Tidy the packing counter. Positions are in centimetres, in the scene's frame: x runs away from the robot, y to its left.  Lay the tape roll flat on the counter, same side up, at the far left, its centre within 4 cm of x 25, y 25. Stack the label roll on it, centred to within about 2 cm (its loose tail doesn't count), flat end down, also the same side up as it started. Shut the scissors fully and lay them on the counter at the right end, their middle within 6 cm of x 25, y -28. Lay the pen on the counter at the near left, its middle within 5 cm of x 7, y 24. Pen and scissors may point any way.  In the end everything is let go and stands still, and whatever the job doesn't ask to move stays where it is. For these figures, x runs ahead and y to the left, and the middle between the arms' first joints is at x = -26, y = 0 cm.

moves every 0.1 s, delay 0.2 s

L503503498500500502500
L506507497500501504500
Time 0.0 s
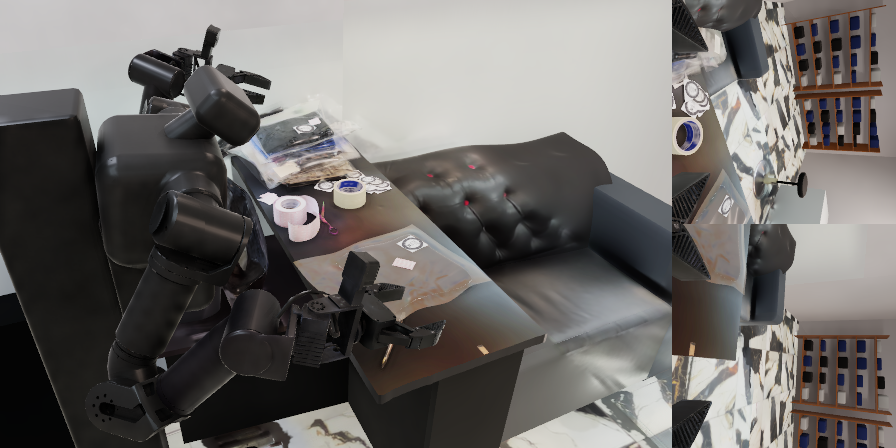C533 R540670444581527552554498416103e415689412 L459638621596528494494499400104e373679588

L514516492502502509491
L520524489502502513491
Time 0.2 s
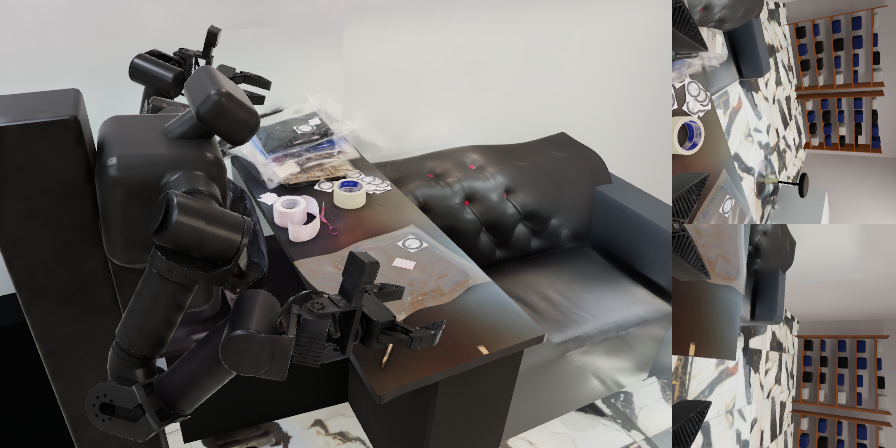C533 R540670444581527552554498416103e415689412 L460639621595530493493499400104e373679588

L530533482503504519482
L536540479503504523486e487451537
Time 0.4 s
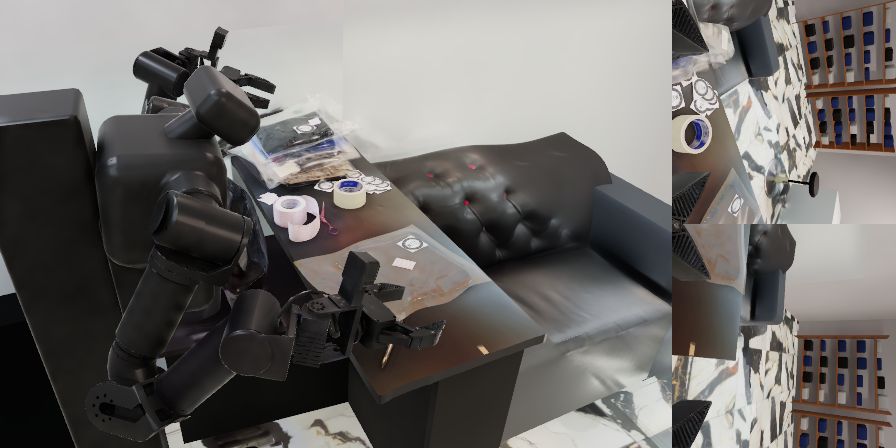C533 R540670444581527552554498416103e415689412 L464644619592539493492500400098e373676592

L537544477504505525480
L539549478504504528486e507423552
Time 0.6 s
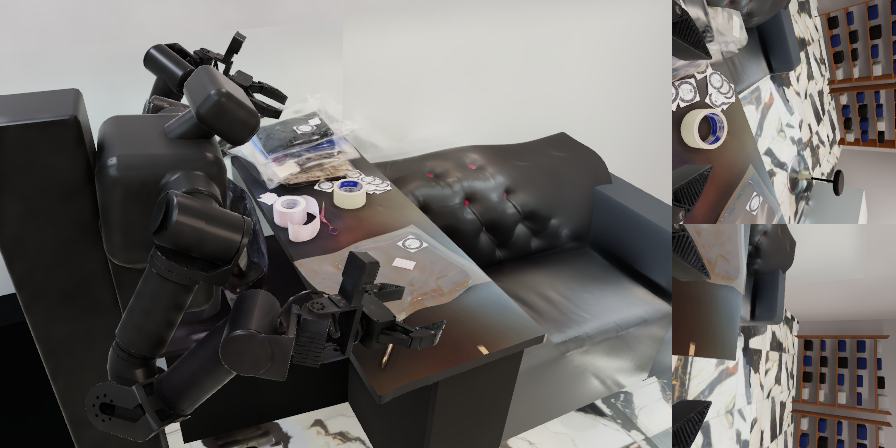C533 R540670444581527552554498416103e415689412 L471651614586551491489501401087e371669597

L543554474504506531480e525410557
L546558471504506533486e546400557
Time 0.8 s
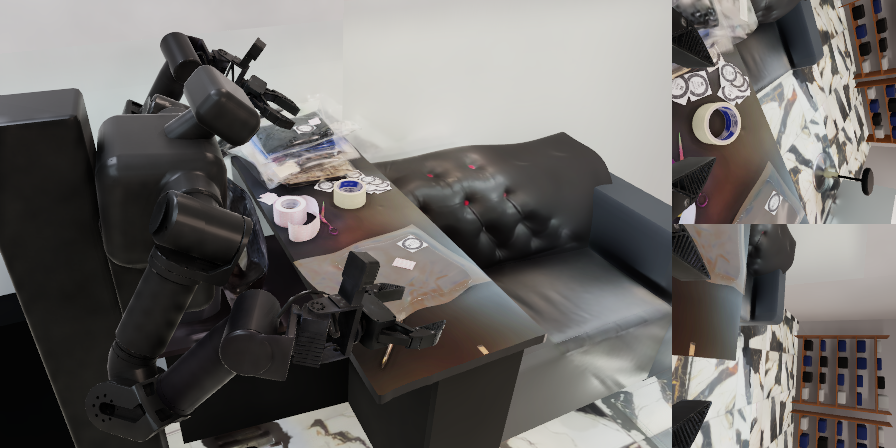C533 R540670444581527552554498416103e415689412 L476656613581559491489501401080e371661603

L546563469503506535480e570400551
L544566470504505536485e593410538
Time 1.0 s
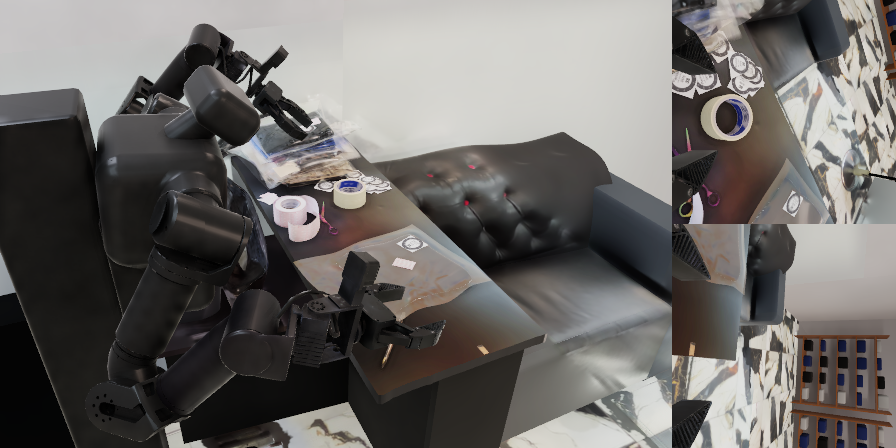C533 R540670444581527552554498416103e415689412 L485664607568573491485502401066e377642614

L536556474504505528485
L532542478502505519491
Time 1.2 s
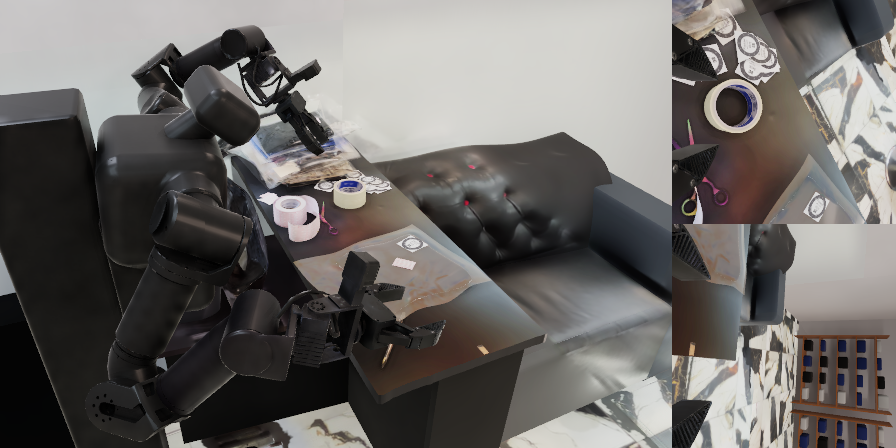C533 R540670444581527552554498416103e415689412 L495676602548587491482500402055e392626621

L523527484501503510495
L518516488501501504500
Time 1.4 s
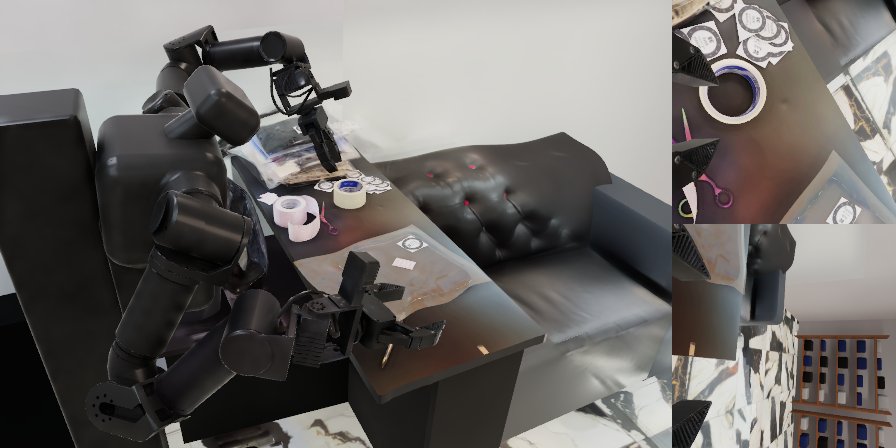C533 R540670444581527552554498416103e415689412 L502685598536593492479499402048e407617623

L508508494e510492498
L502503498e502494499
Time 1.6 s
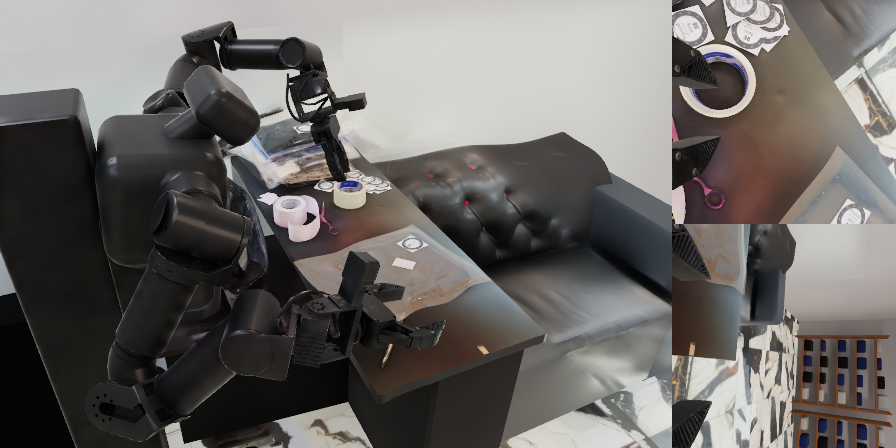C533 R540670444581527552554498416103e415689412 L506688595533594492478499402047e414614623

hold
L501498499
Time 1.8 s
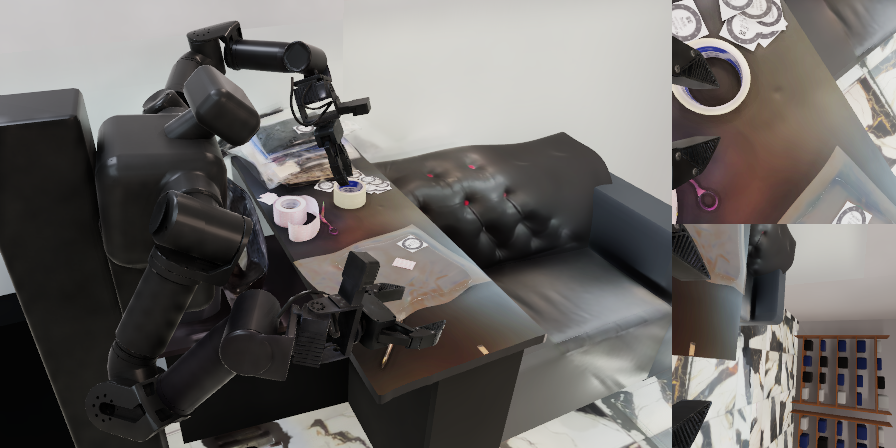C533 R540670444581527552554498416103e415689412 L506689595532594492479499402047e416613623

hold
hold
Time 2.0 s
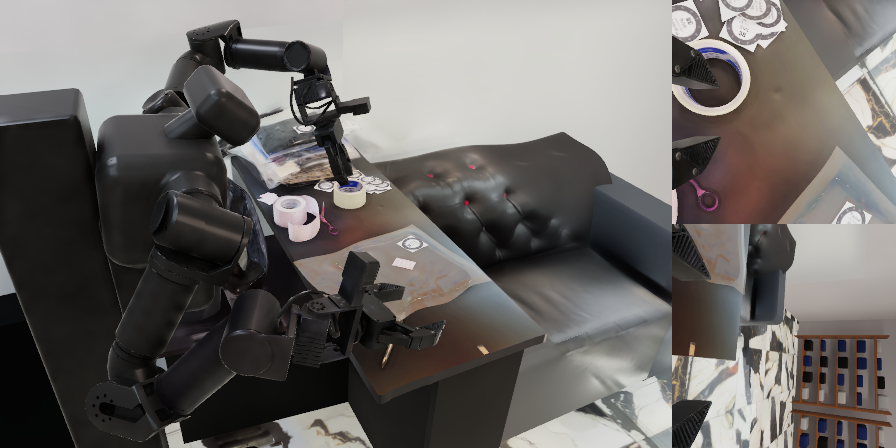C533 R540670444581527552554498416103e415689412 L506689594532594492479499402047e416613623

L502508501
L503517501
L500522500
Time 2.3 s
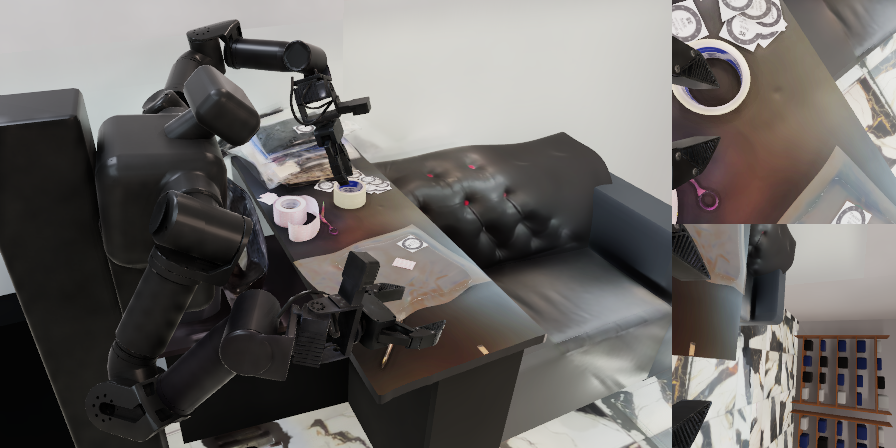C533 R540670444581527552554498416103e415689412 L507689595533594492479500402047e416613623

L498522499
L498520500
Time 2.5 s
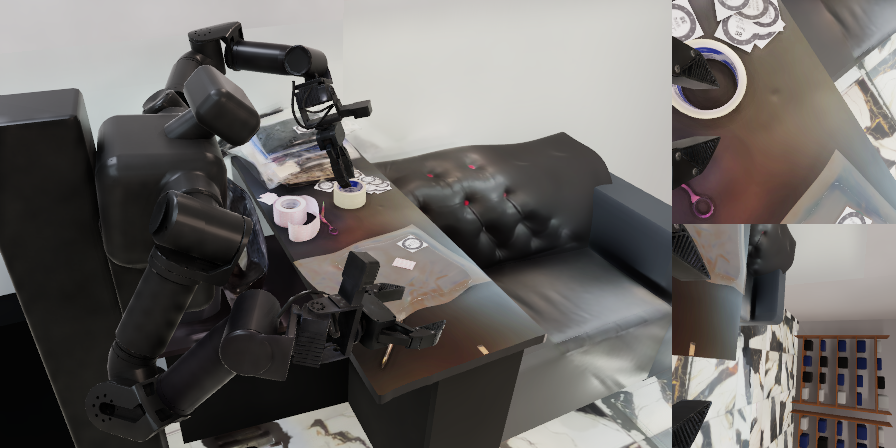C533 R540670444581527552554498416103e415689412 L508693595533594492479500402047e416614623

L497520499
L497518499
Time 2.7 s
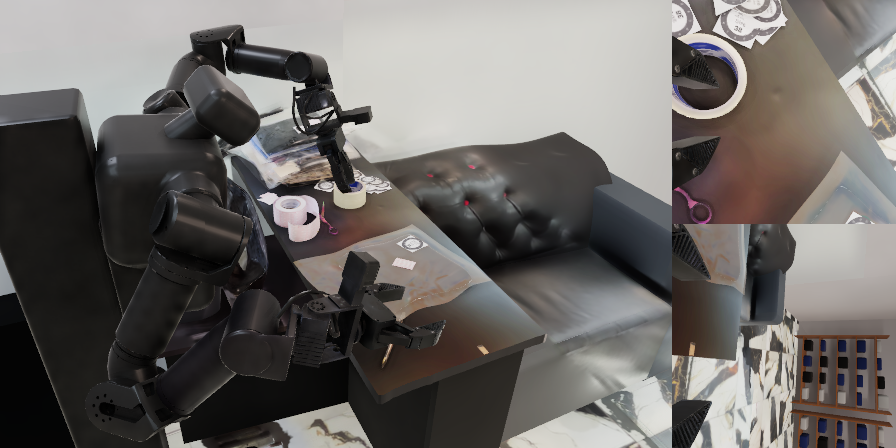C533 R540670444581527552554498416103e415689412 L508697595533594492478500402047e416615623

L497517499
L498511500499500500460
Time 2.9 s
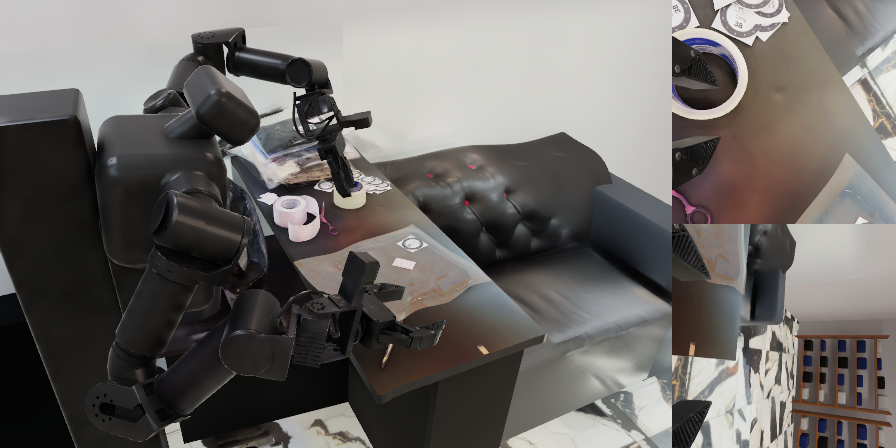C533 R540670444581527552554498416103e415689412 L508700595533594492478500402047e416616623

L498505500499500500460
L498502500500500500463
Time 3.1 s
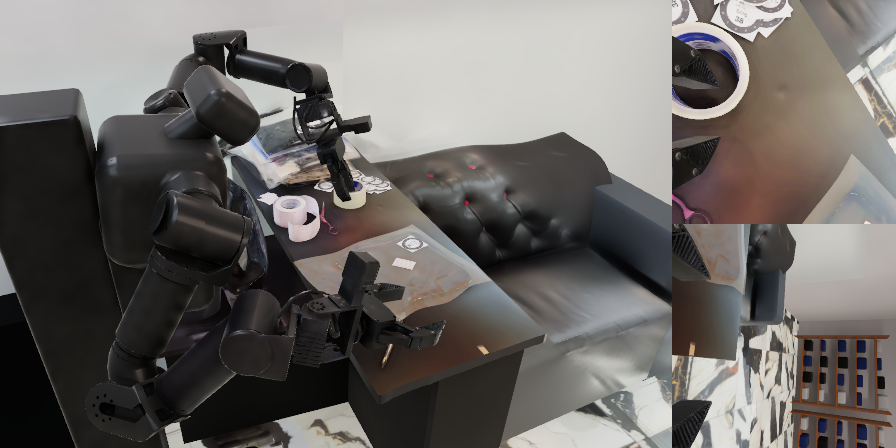C533 R540670444581527552554498416103e415689412 L508702595533594492478499402037e416617623

L499501500500500500483
L499501501500500501488
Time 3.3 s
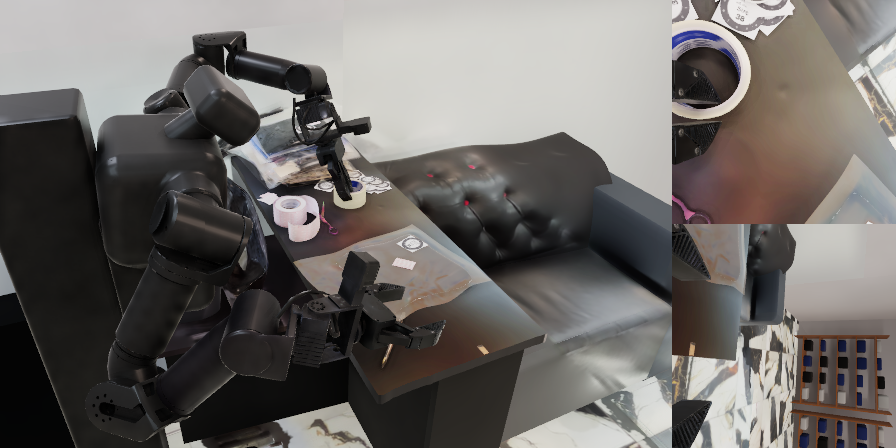C533 R540670444581527552554498416103e415689412 L507702595533594492478499402013e416617623

L499501501500500501488
L499501500500500500488
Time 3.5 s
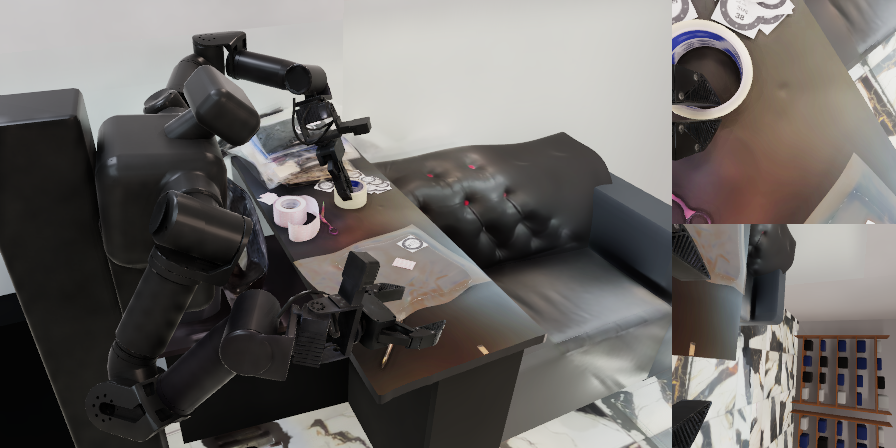C533 R540670444581527552554498416103e415689412 L507702595533594492478499402013e416617623

hold
hold
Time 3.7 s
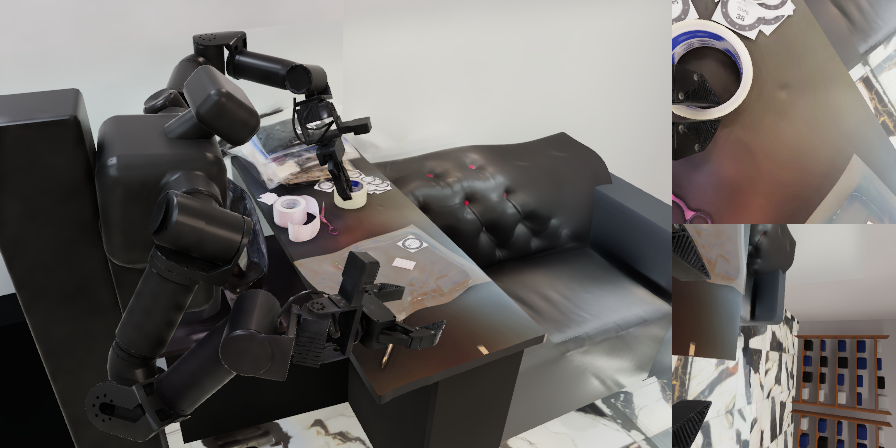C533 R540670444581527552554498416103e415689412 L507702595533594492478499402013e416617623

hold
hold
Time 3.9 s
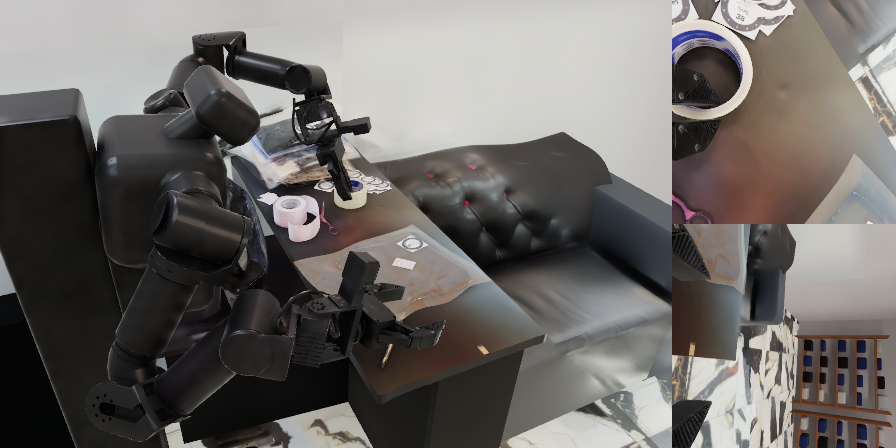C533 R540670444581527552554498416103e415689412 L507702595533594492478499402013e416617623

L499492500
L499483500
L515475494
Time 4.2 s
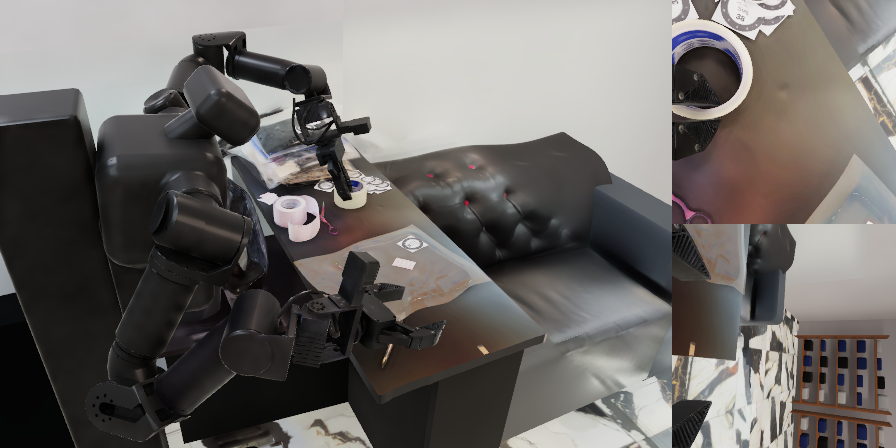C533 R540670444581527552554498416103e415689412 L506702595532594491478499402013e416617623

L530473487
L542483478
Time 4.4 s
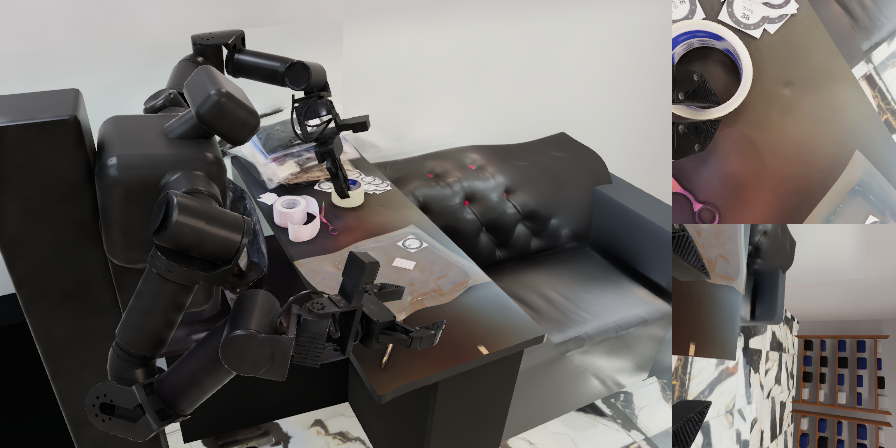C533 R540670444581527552554498416103e415689412 L507698594532594491479498402013e418615623

L549492474
L540504476
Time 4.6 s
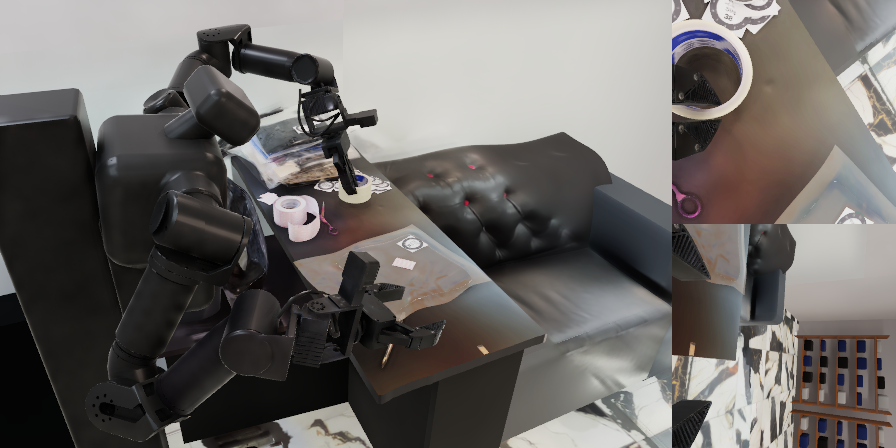C533 R540670444581527552554498416103e415689412 L515694590533594491479498402013e425612621

L531511481
L516516490
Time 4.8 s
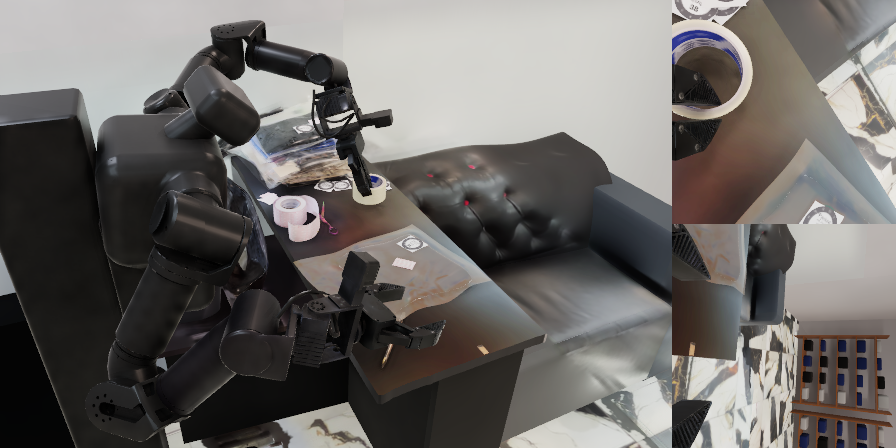C533 R540670444581527552554498416103e415689412 L524695585533594491478499402013e433610618

L505518495
L500515499
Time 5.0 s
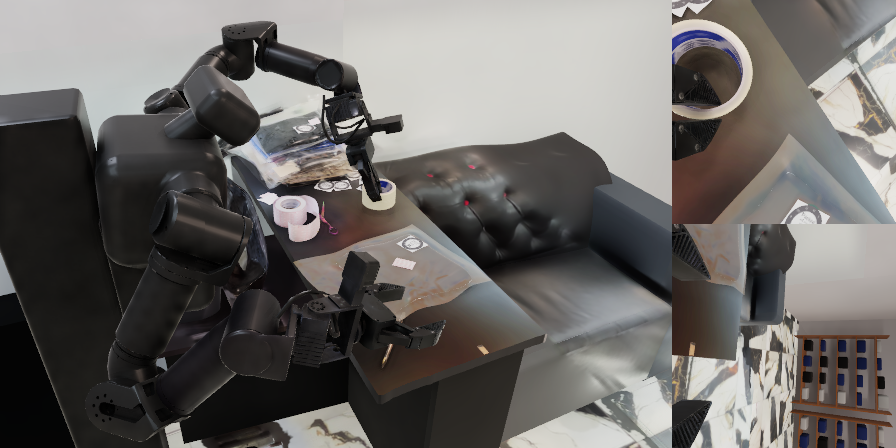C533 R540670444581527552554498416103e415689412 L527697583533594492478499402013e437610617

L499511498
L501505499
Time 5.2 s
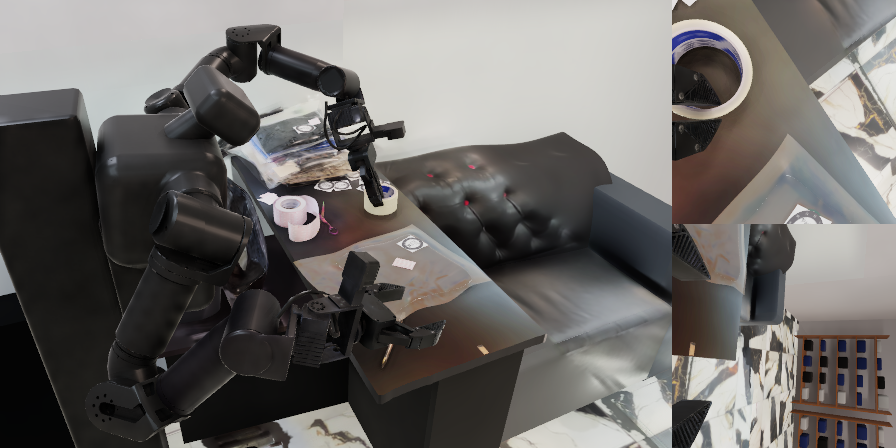C533 R540670444581527552554498416103e415689412 L528701582533594492478499402013e439612616

hold
hold
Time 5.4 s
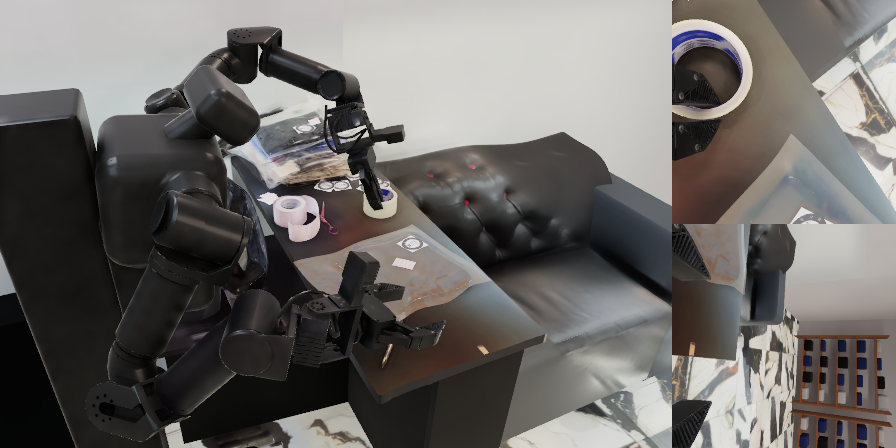C533 R540670444581527552554498416103e415689412 L528702582533594492478499402013e439612617

hold
L500500499500500500524
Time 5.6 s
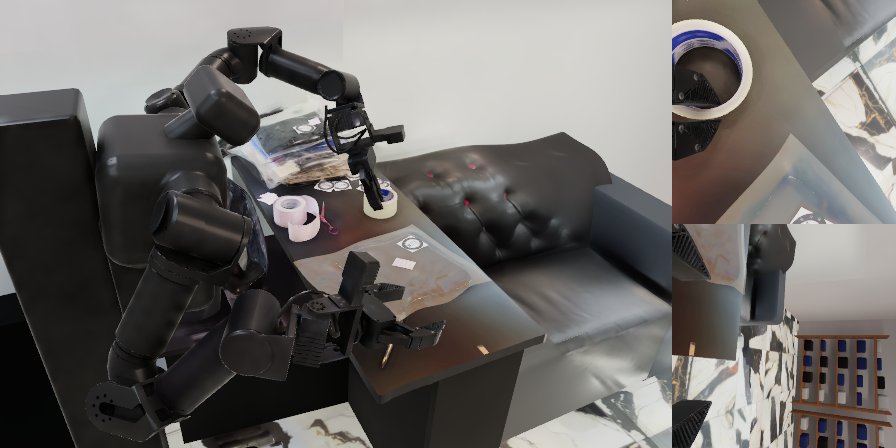C533 R540670444581527552554498416103e415689412 L528702582533594492478499402013e439612617

L500500499500500500524
L500500499500500500521
L501499500500500500508
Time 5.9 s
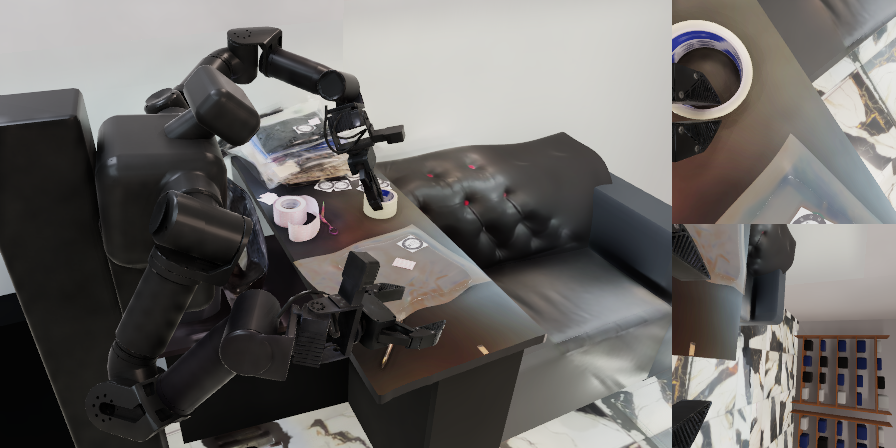C533 R540670444581527552554498416103e415689412 L528703582533594492478499402028e439612617

hold
hold
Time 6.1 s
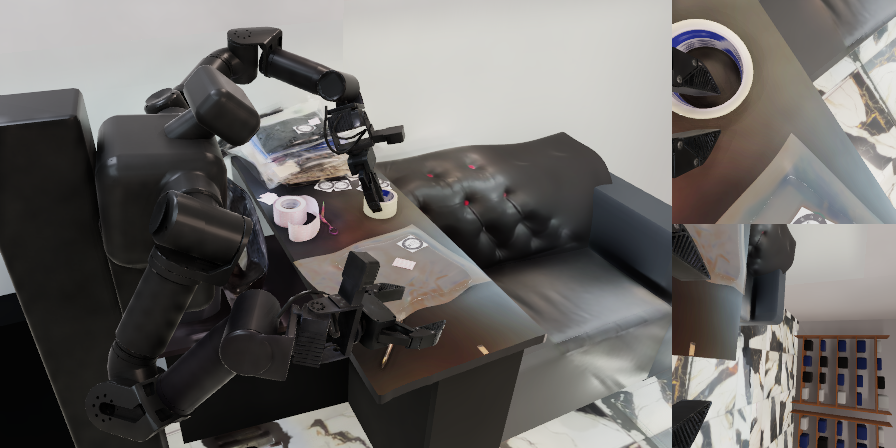C533 R540670444581527552554498416103e415689412 L528703582533594492478499402035e439612616

hold
hold
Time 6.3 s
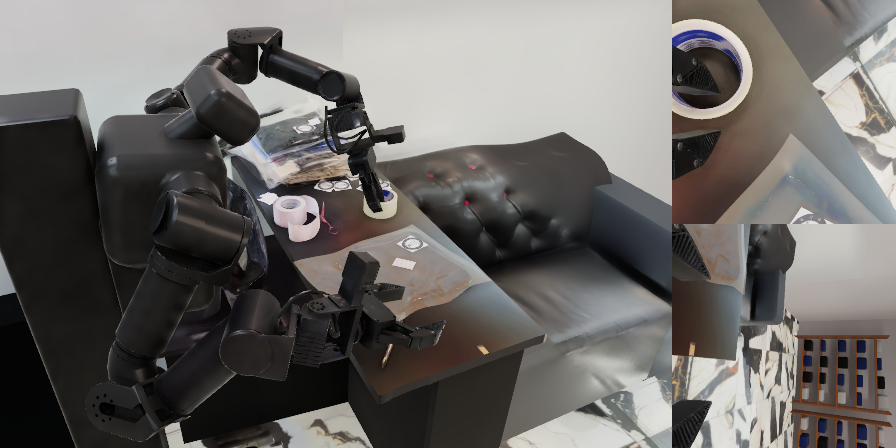C533 R540670444581527552554498416103e415689412 L528703582533594492478499402035e439612616

L500490500
L500481500
L501464500
L499453500
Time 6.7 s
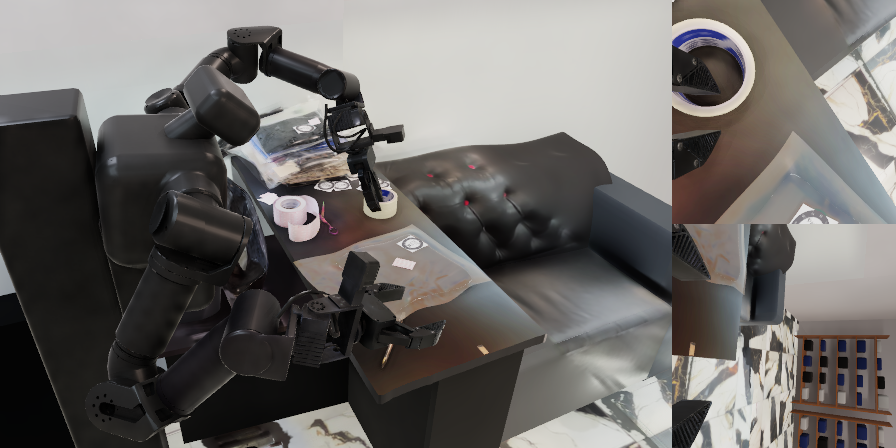C533 R540670444581527552554498416103e415689412 L527700582532594491478498402035e439611616

L479463497501504499500
L457478494501507500500
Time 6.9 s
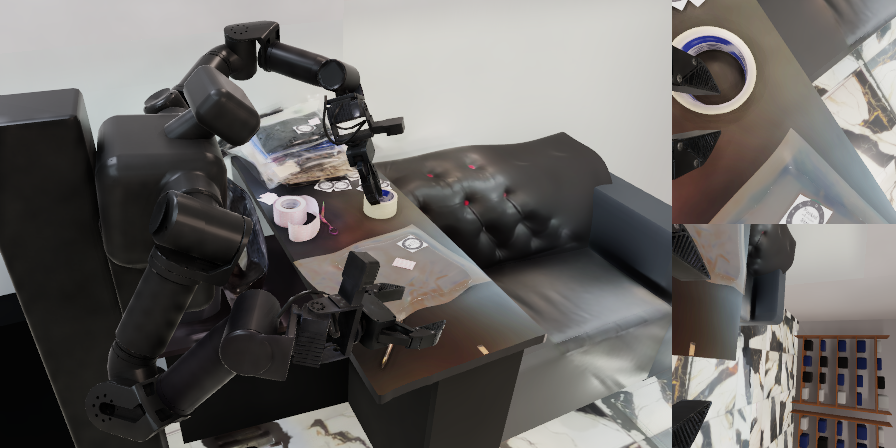C533 R540670444581527552554498416103e415689412 L526692581531595491478498402035e437608616

L442492491501507502508
L443495491501507501508
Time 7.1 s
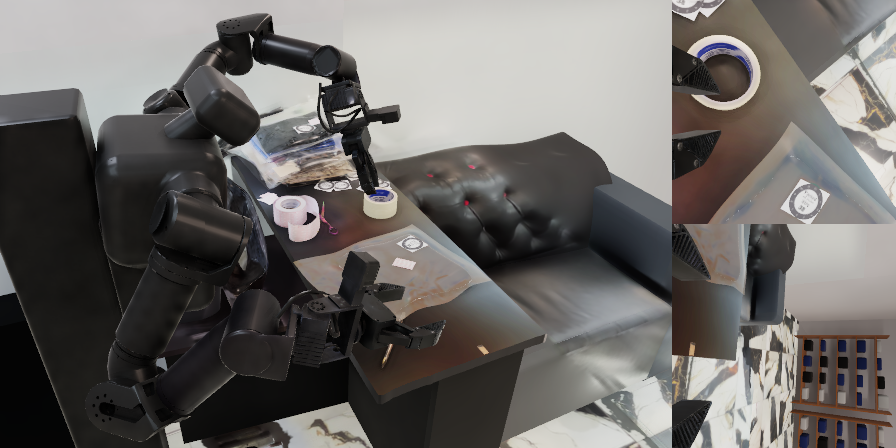C533 R540670444581527552554498416103e415689412 L520688580531595491474499403035e433607617

L441498490501508502510
L441498490500508502506
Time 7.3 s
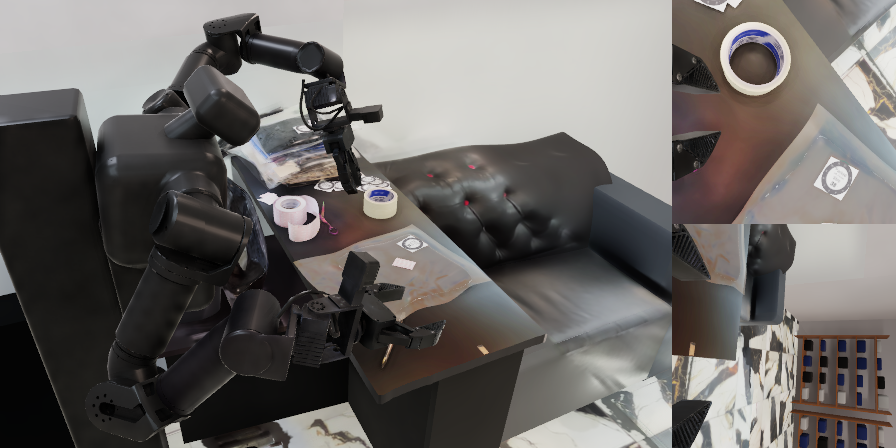C533 R540670444581527552554498416103e415689412 L505687578528596490468499405041e423608621

L442498490500508501507
L442498491501507501505
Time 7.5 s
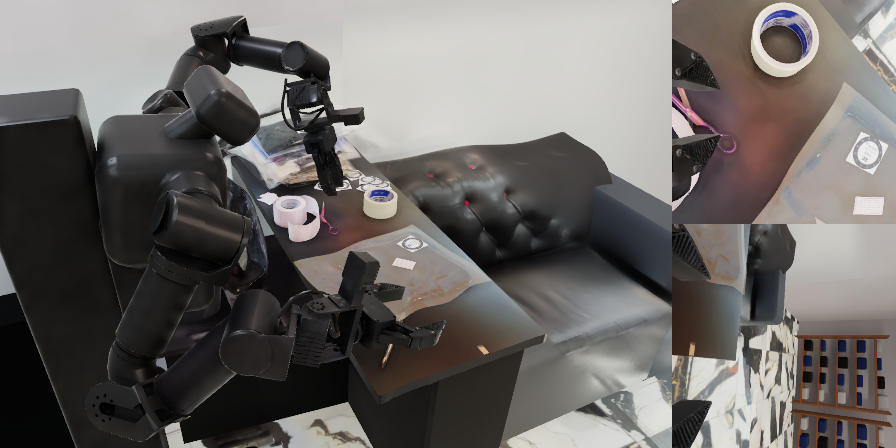C533 R540670444581527552554498416103e415689412 L492687576525596488462499408045e415611622

L449501491501505500505
L457505492500504500500
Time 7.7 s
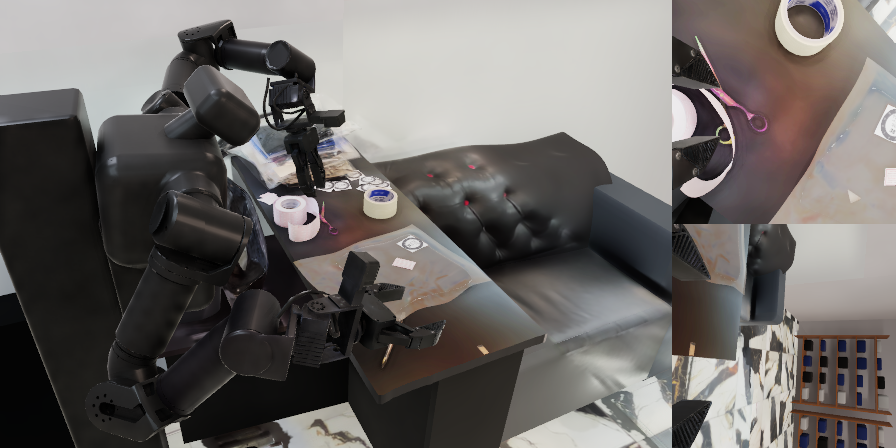C533 R540670444581527552554498416103e415689412 L480687574522597488457499410049e407615623

L469506494
L479506497
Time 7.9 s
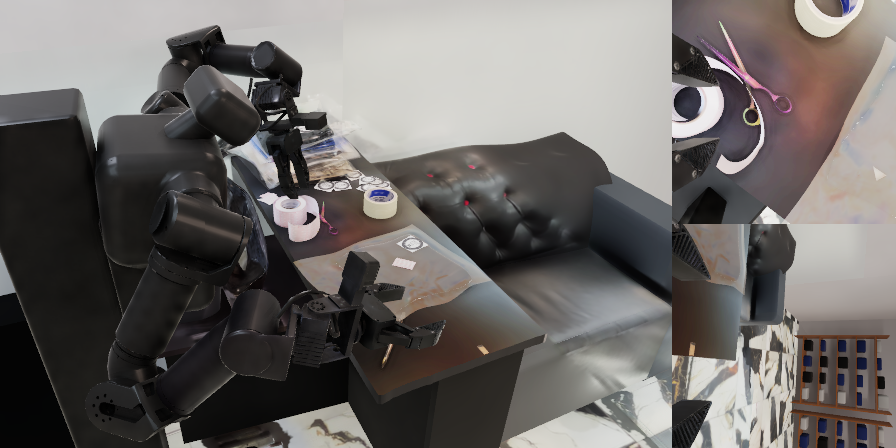C533 R540670444581527552554498416103e415689412 L470688572522597487454499411051e401619623

L490504499
L497502499
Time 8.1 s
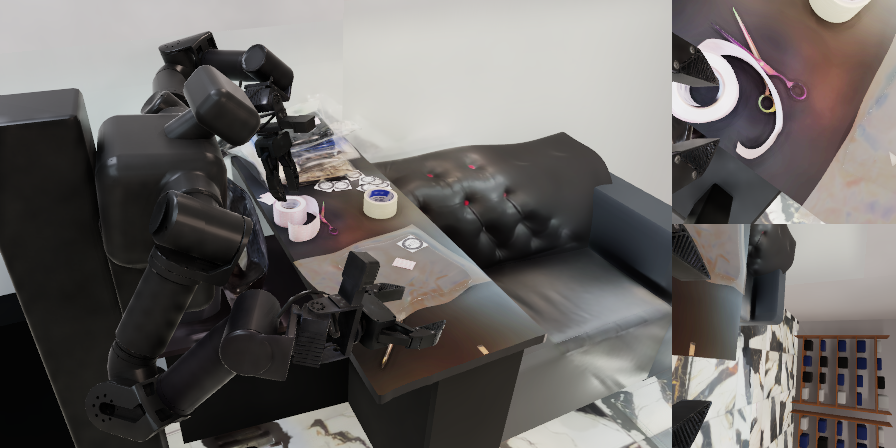C533 R540670444581527552554498416103e415689412 L466689571522597487453499412051e397622623

hold
hold
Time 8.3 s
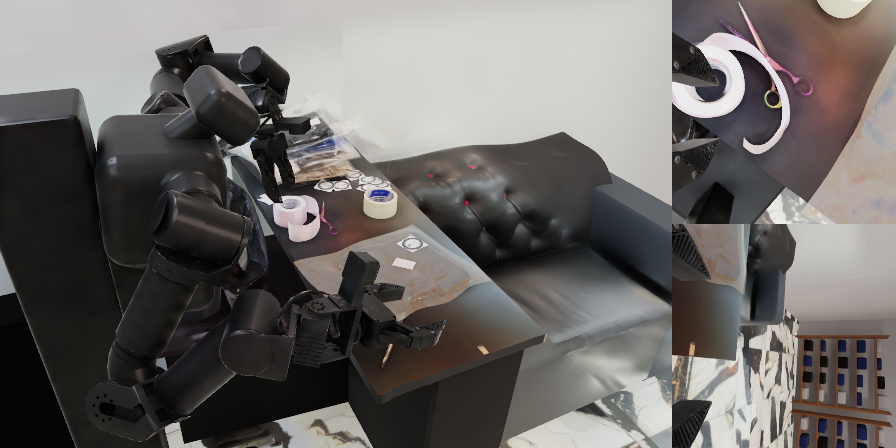C533 R540670444581527552554498416103e415689412 L465689571522597487453498412051e396623623

hold
L501507503
L501514504
L498516501
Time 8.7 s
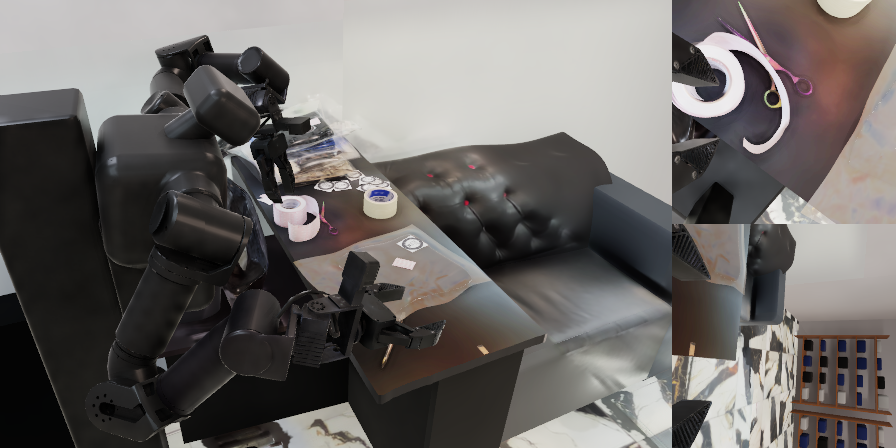C533 R540670444581527552554498416103e415689412 L466690572523597488454500411051e395624623

L497516500
L498516499
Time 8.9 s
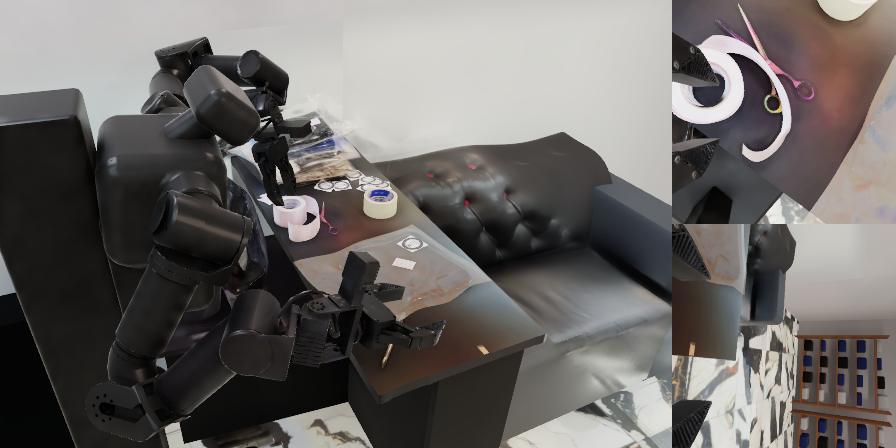C533 R540670444581527552554498416103e415689412 L466693573523597488454500411051e395625623

L498515498
L498514498
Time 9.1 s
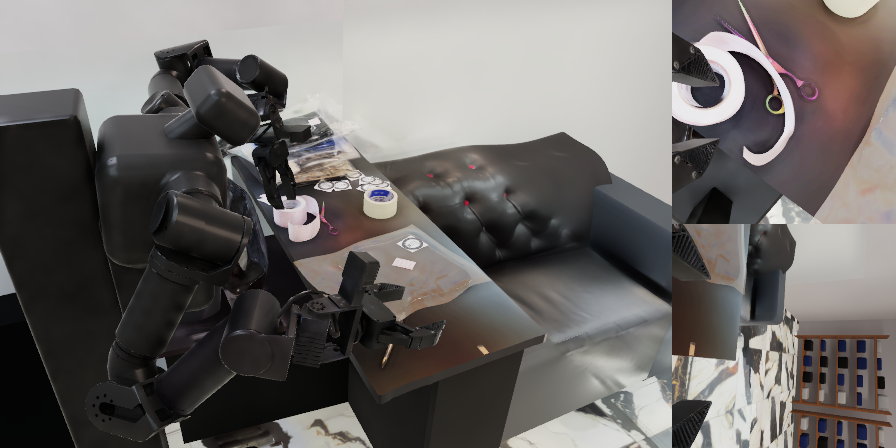C533 R540670444581527552554498416103e415689412 L466696573523597488454500411051e394626623

L498513498
L498508498500500501460
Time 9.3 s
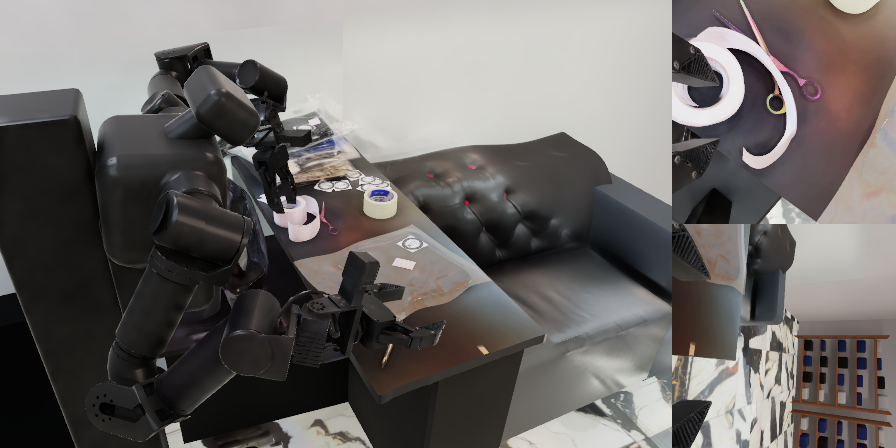C533 R540670444581527552554498416103e415689412 L466699573523597488454500411051e394627623

L497503498500500501460
L499501499500500500460
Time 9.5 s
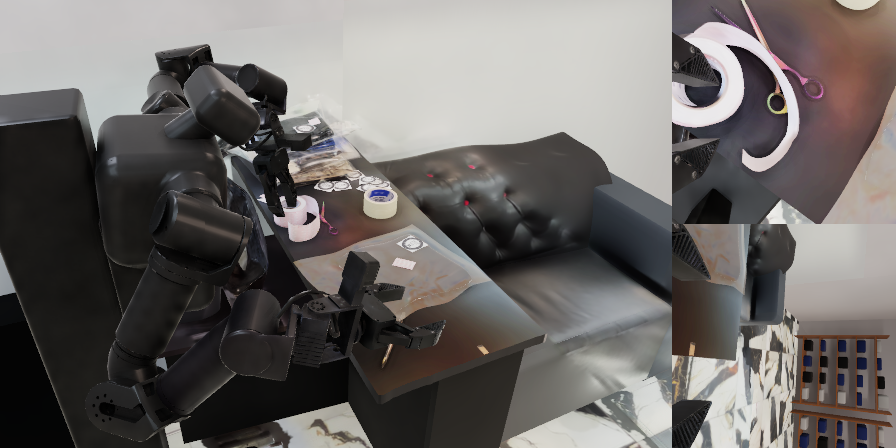C533 R540670444581527552554498416103e415689412 L466701573522597488454499411043e393627623

L499500499499500500476
L500500500499500500476
